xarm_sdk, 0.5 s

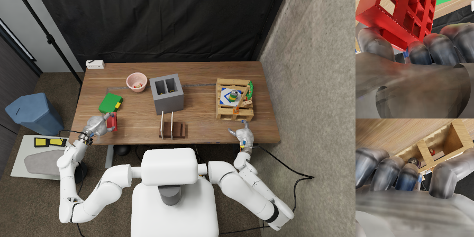R 387 -424 90, 72 44 -53, -45 88 12, 95, tips -57 -118 216, -67 -232 217, -19 -163 137, 1 -167 131, 22 -172 125. L 416 364 186, 43 -45 -78, 88 2 47, 54, tips -47 132 216, -49 207 218, -11 152 136, 10 155 132, 31 158 127. Camera -188 -30 1350, 46 -1 -89, -4 -100 -1
right.set_servo_cartesian([387.3, -423.9, 89.6, 167.6, 56.9, -163.2])
right.set_gripper_position(850)
right.move_thumb(-57.3, -118.3, 216.2)
right.move_index(-67.4, -231.8, 217.0)
right.move_middle(-18.6, -163.2, 136.6)
right.move_ring(1.5, -167.2, 131.0)
right.move_little(21.8, -171.6, 125.3)
left.set_servo_cartesian([415.7, 363.8, 186.0, 149.0, 23.8, 77.6])
left.set_gripper_position(470)
left.move_thumb(-47.5, 131.9, 216.1)
left.move_index(-49.4, 207.2, 218.4)
left.move_middle(-10.7, 152.1, 136.5)
left.move_ring(9.7, 154.9, 131.6)
left.move_little(30.7, 157.8, 126.5)

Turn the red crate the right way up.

right.set_servo_cartesian([387.3, -423.9, 89.7, 167.5, 56.9, -163.3])
right.move_thumb(-57.2, -118.4, 216.2)
right.move_index(-67.4, -231.9, 216.9)
right.move_ring(1.5, -167.3, 130.9)
left.set_servo_cartesian([420.4, 317.9, 174.6, 148.3, 45.2, 83.4])
left.set_gripper_position(87)
